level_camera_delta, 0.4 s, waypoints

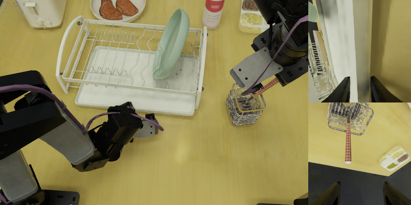R 237 457 345, 20 90 39, -52 -24 82, 47. L -100 683 362, 14 51 85, -5 86 -50, 22. Camera 708, -3 87 49, 100 4 0

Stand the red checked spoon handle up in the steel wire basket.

R504485485494502497501 L500500500500500500499
